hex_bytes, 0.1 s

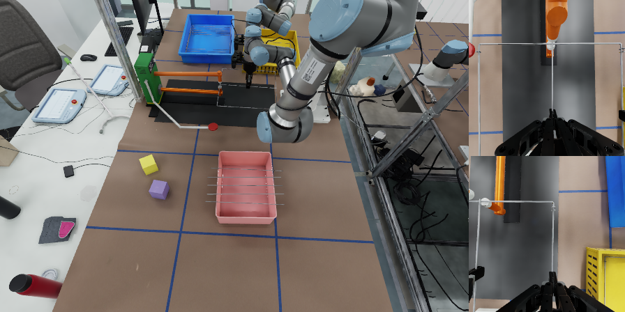R 109 874 1259, 0 100 -1, 6 1 100, 4. L 95 876 1099, -1 100 1, 7 -1 100, 4. Camera 1007, 2 82 58, 100 -2 0

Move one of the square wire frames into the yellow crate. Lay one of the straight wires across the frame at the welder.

800800805800800800FF2804803801800800800FFB
